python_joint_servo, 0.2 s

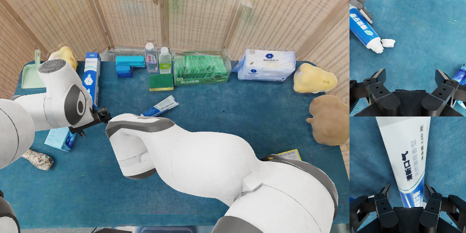R joints 13 42 37 -117 92 189 9, 440 165 21, 18 47 -86, -93 37 1, 57. L joints -1 17 11 -132 -7 135 118, 462 323 79, -22 -7 -97, -52 85 5, 85. Camera 256 1 866, 35 3 -94, 12 -99 1
right.servo_j([0.220, 0.734, 0.651, -2.044, 1.610, 3.292, 0.164])
right.gripper.move(0.057)
left.servo_j([-0.019, 0.294, 0.184, -2.304, -0.125, 2.357, 2.067])
left.gripper.move(0.085)

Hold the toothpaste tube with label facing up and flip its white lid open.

right.servo_j([0.228, 0.655, 0.632, -2.115, 1.511, 3.256, 0.302])
right.gripper.move(0.068)
left.servo_j([-0.019, 0.295, 0.185, -2.303, -0.125, 2.357, 2.067])
